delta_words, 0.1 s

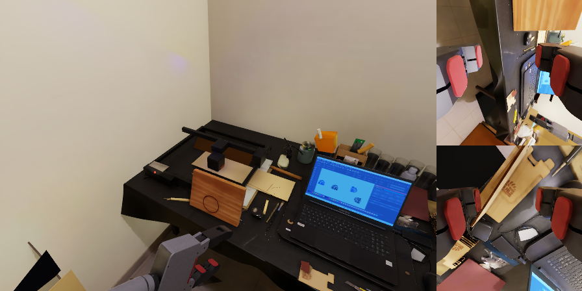R 840 738 328, 1 100 1, -96 2 -29, 106. L -1 701 399, 55 57 61, 38 -82 43, 106. Base. Camera 802, -1 56 83, 100 1 0

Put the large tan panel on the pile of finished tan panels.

R left 2 up 1 away 2 ccw 1 L right 0 tipaway 0
